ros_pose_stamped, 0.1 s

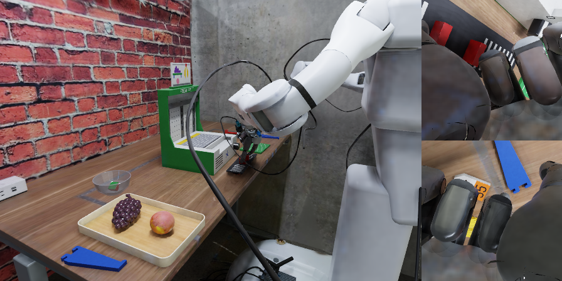R 382 -488 148, 8 35 -93, -50 82 26, 46, tips -23 -128 249, -21 -184 250, -3 -137 150, 18 -140 143, 34 -152 127. L 399 -4 41, 51 4 -86, 8 -100 0, 75, tips -55 124 240, -56 211 239, -19 146 142, 0 150 131, 19 159 122. Camera 42 970 418, 45 -85 -28, -88 -47 0
right_pose: {position: {x: 0.3824, y: -0.4879, z: 0.1478}, orientation: {x: -0.248, y: 0.951, z: 0.161, w: 0.085}}
right_gripper: {position: 0.0461}
right_thumb: {thumb_x: -0.0233, thumb_y: -0.1281, thumb_z: 0.2493}
right_index: {index_x: -0.0208, index_y: -0.1844, index_z: 0.2503}
right_middle: {middle_x: -0.0034, middle_y: -0.1373, middle_z: 0.1501}
right_ring: {ring_x: 0.0183, ring_y: -0.1398, ring_z: 0.1427}
right_little: {little_x: 0.0340, little_y: -0.1517, little_z: 0.1268}
left_pose: {position: {x: 0.3986, y: -0.0036, z: 0.0412}, orientation: {x: -0.964, y: -0.037, z: -0.263, w: 0.012}}
left_gripper: {position: 0.0746}
left_thumb: {thumb_x: -0.0549, thumb_y: 0.1238, thumb_z: 0.2400}
left_index: {index_x: -0.0559, index_y: 0.2107, index_z: 0.2390}
left_middle: {middle_x: -0.0191, middle_y: 0.1457, middle_z: 0.1419}
left_ring: {ring_x: -0.0002, ring_y: 0.1504, ring_z: 0.1315}
left_little: {little_x: 0.0189, little_y: 0.1590, little_z: 0.1223}

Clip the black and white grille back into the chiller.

right_pose: {position: {x: 0.3823, y: -0.4878, z: 0.1477}, orientation: {x: -0.248, y: 0.952, z: 0.160, w: 0.084}}
right_gripper: {position: 0.0488}
right_index: {index_x: -0.0207, index_y: -0.1841, index_z: 0.2503}
right_ring: {ring_x: 0.0183, ring_y: -0.1399, ring_z: 0.1427}
left_pose: {position: {x: 0.3958, y: -0.0049, z: 0.0360}, orientation: {x: -0.965, y: -0.037, z: -0.259, w: 0.010}}
left_gripper: {position: 0.0338}
left_thumb: {thumb_x: -0.0475, thumb_y: 0.1415, thumb_z: 0.2387}
left_index: {index_x: -0.0479, index_y: 0.1917, index_z: 0.2387}
